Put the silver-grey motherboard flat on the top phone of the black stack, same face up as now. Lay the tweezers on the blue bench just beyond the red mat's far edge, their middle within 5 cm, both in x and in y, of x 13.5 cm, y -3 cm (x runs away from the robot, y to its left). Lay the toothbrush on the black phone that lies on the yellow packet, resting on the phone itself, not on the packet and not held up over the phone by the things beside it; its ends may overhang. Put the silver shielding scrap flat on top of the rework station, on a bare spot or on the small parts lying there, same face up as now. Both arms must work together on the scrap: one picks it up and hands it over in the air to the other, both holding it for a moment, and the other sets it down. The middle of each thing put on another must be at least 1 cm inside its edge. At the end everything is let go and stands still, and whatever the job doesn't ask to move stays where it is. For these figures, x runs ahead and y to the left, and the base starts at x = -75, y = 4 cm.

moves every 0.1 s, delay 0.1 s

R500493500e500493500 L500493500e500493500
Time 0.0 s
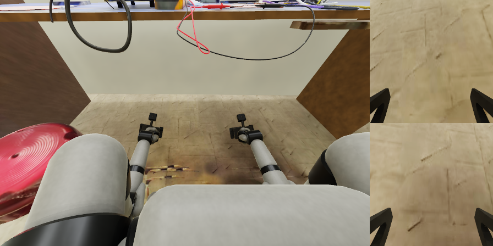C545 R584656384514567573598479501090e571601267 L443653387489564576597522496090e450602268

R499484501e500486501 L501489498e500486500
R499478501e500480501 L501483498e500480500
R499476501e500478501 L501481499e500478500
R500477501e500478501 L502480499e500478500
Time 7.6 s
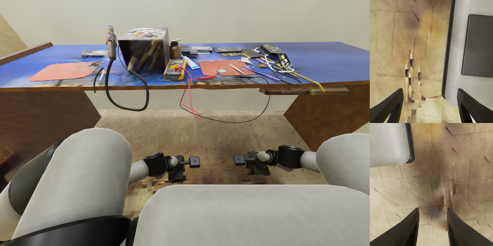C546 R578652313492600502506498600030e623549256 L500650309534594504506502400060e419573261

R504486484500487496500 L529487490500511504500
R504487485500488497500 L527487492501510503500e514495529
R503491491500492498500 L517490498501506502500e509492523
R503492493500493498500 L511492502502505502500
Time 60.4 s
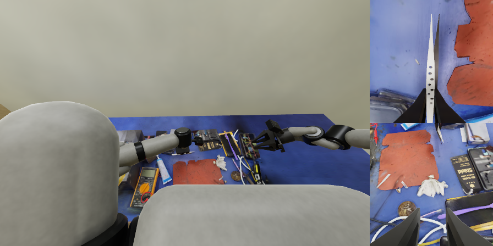C545 R576617331422562507508499600028e616525265 L496653342500600501516501401008e440574288

L499510501
L499507503
L499505504
L498503504
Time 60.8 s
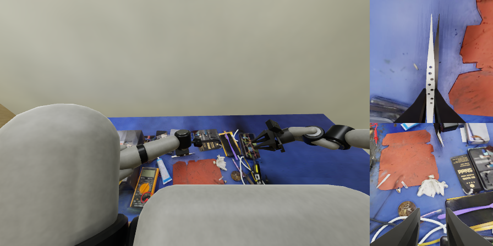C545 R576617331422562507508499600028e616525265 L495657342500600500518500402008e441577287

L499503503
L499503503
L499504503
L499502503
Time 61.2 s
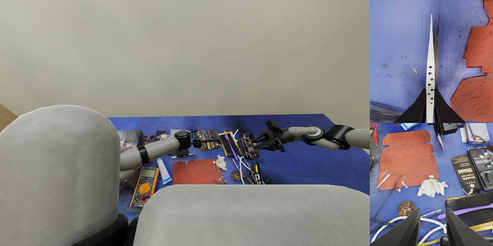C545 R576617331422562507508499600028e616525265 L495660341500600500518500402008e442578287

L499498504
L498496505
L498496505
L498496504
L498496504
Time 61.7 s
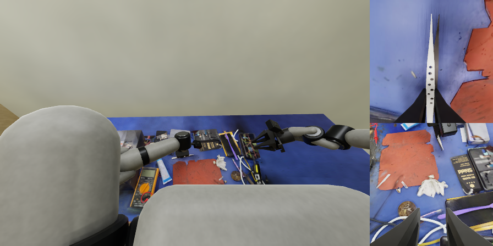C545 R576617331422562507508499600028e616525265 L495661341500600500518499402008e443579286

L498497503
L499498502
L499498501
hold
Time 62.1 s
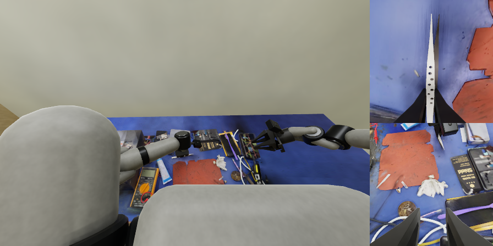C545 R576617331422562507508499600028e616525265 L495661342500600500519500402008e443578286

hold
hold
L500499500500499500514
L500499500500499500513
L500500499500499500511
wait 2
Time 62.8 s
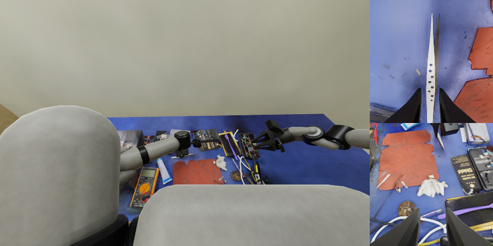C545 R576617331422562507508499600028e616525265 L495661342500600500519500402020e442578287

hold
hold
L501482500
L502464500
L509467501501509500500
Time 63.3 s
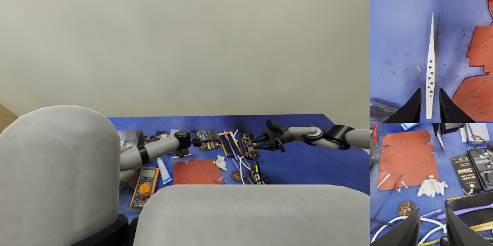C545 R576617331422562507508499600028e616525265 L495657342500600500521500402020e442577287

L513483500501516500500
L517497495499520500500
L518499496499520500500
L519498500500520501500
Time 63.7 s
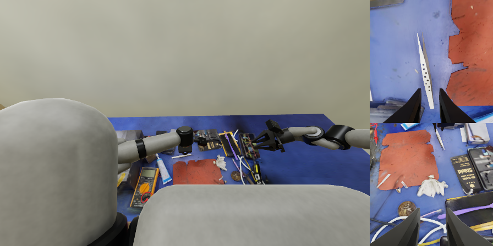C545 R576617331422562507508499600028e616525265 L501650341501600501501501400020e440571290

L521498499500520500500
L523498497500520500500
L520498498500520500500
L521498498500520500500
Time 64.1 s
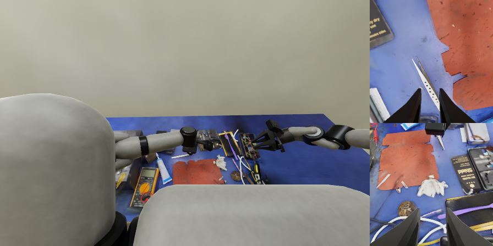C545 R576617331422562507508499600028e616525265 L508650341501600501474501403020e443568293

L520498498500520501500
L521499497500521501500
L521499497500521500500
L521499497500520500500
